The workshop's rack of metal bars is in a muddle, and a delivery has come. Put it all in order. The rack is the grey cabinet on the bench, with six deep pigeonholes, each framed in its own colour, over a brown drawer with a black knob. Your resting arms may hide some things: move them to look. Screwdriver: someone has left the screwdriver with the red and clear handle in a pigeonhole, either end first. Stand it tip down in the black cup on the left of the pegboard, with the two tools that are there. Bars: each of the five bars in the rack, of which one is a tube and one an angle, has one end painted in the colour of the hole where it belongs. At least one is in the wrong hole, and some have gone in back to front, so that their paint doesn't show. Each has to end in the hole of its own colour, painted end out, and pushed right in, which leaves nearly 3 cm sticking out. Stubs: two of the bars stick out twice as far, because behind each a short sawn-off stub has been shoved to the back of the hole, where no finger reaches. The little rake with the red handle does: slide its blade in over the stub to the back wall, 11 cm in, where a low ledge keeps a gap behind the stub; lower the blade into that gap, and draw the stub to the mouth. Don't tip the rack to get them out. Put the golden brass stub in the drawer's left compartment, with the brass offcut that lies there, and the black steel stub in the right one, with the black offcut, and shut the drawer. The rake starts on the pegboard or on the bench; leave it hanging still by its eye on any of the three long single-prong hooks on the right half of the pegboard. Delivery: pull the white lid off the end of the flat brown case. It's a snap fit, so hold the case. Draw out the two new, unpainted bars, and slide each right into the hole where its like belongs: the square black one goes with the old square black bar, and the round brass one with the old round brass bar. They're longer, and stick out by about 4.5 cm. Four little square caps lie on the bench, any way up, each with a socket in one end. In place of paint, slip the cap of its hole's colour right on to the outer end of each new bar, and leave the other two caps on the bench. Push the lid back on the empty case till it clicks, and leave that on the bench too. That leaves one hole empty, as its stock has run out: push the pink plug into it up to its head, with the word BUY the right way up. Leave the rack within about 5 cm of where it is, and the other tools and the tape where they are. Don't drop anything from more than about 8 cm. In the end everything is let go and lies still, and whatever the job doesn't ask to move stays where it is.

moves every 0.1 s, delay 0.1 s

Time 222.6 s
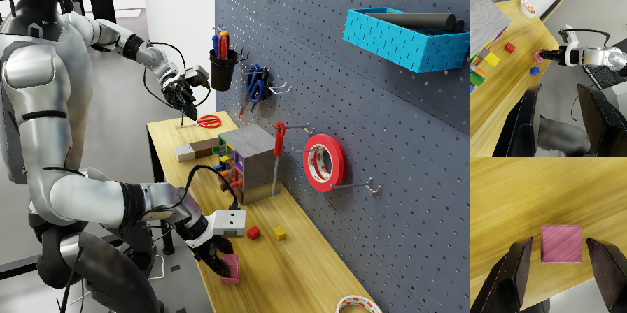C533 R500642367557582496493499400046e442582346 L475595438545530416451430448032e417560486

hold
hold
R501500500500499499495
R501499500500499499495
R500500500499499500474
R500500499499500500476
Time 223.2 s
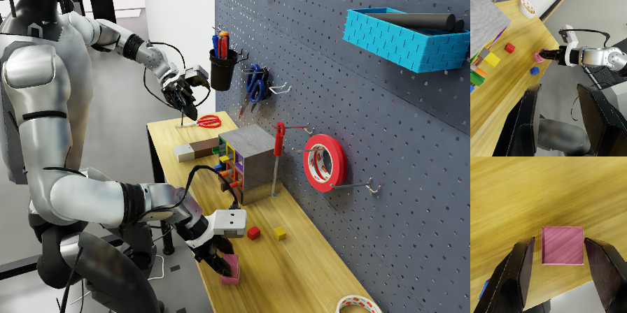C533 R500642368557582496494500400033e442582346 L475595438545530416451430448032e417560486

R500500499499500500487
R500500499499500500489
R500500500499500500489
R500500500499500500489
R500486500500499500490
R499473501
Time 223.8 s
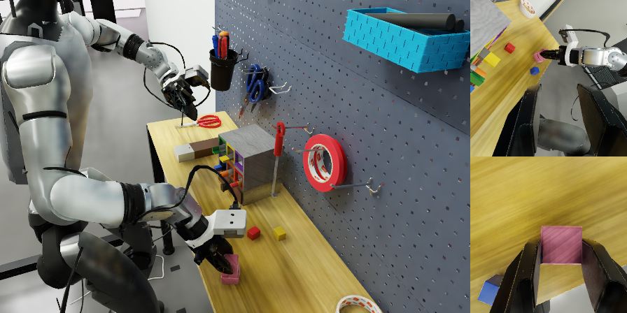C533 R500641367557582495494498400030e441581345 L475595438545530416451430448032e417560486

R494467509506496497490
R491468516511494494490
R489469521515492491490
R491467524518492489490
R490467525518491488490
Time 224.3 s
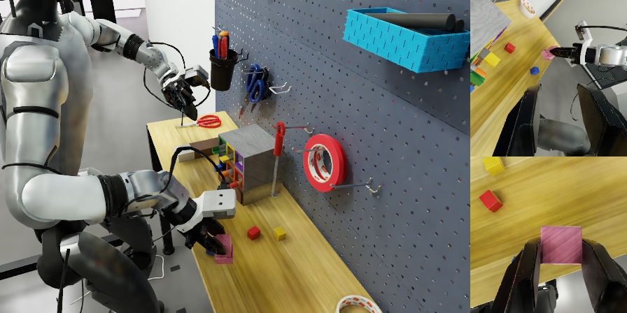C533 R495628372563577512503513401030e435576339 L475595438545530416451430448032e417560486

R491466524518491487490
R491466524517491487490
R491466523517491487490
R490466523517491487490
R489466522516491487490
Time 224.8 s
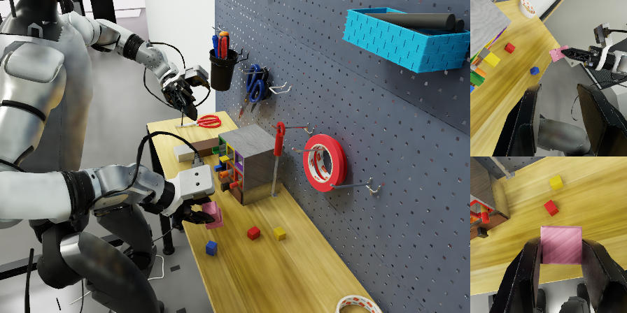C533 R489616383570560539520537409030e426572335 L475595438545530416451430448032e417560486

R489466521516491487490
R489467522516491487490
R488468522517491487490
R487468522517491488490
R485468521517491488490
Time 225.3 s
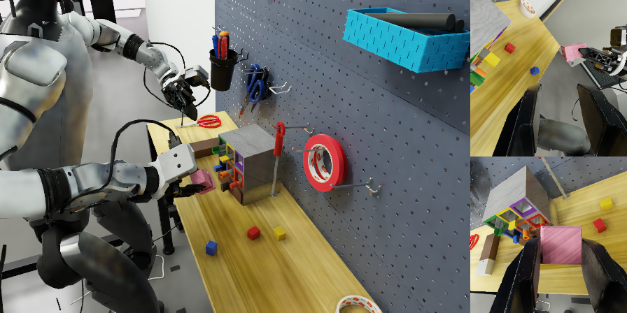C533 R484602392571535561539553424030e419571335 L475595438545530416451430448032e417560486

R485468521517490488490
R484469521517490488490
R483471521516490490490
R488481514511494494490
R493491507505497497490
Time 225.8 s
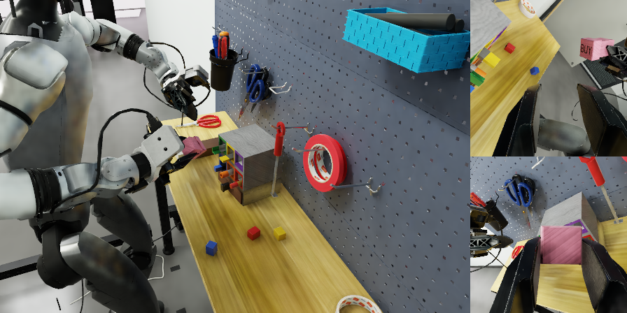C533 R478589401566507575557560444030e416572336 L475595438545530416451430448032e417560486

R496498503
R496499502
R497500501
R497500501
R497500501
R497500501
R497500501
R497500501
R497500501
R497500501
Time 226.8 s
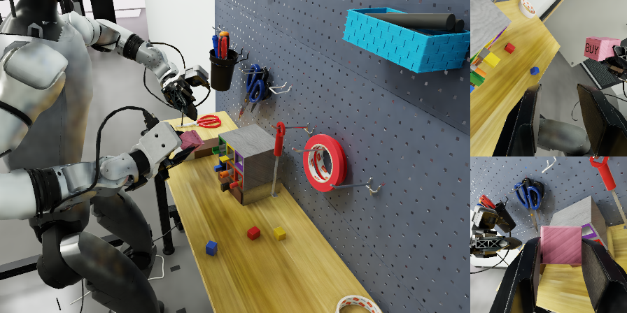C533 R478589401565506576558560445030e416573337 L475595438545530416451430448032e417560486

hold
hold
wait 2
R502500504504495505490 L501498498500500492500
R503500509508489509490 L501496496500499483500
R505501512511485514490 L502493494500499477500
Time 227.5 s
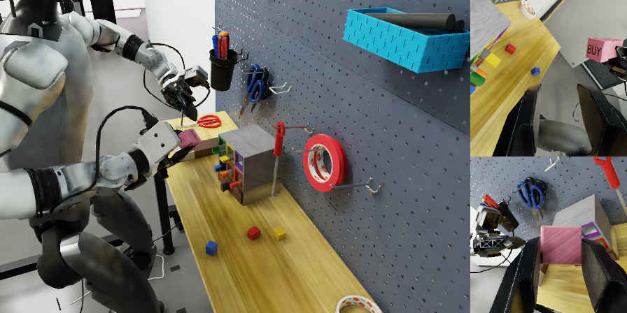C533 R477588403560505580559564451030e418573336 L475596438548527417447433448032e416562486

R505502512512485515490 L503491494501499475500
R504502512512485516490 L503490494501499475506
R504502512512485516490 L503491494501499475506
R504502511512485515490 L502490494501499475505
R505501511512485515490 L502492495501498475500
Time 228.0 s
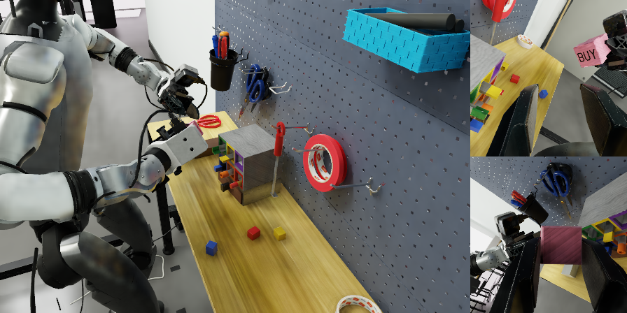C533 R479587409539499592553582478030e430575337 L476593435556509418428456446038e413568484

R505501511512485515490 L501492495501498475500
R505500511512485516490 L501493495501498475500
R505501511512485516490 L501493495502499476505
R506500510512485515490e523513521 L500494495502499476505
R506499510512485515490e522514524 L499494495502499476500
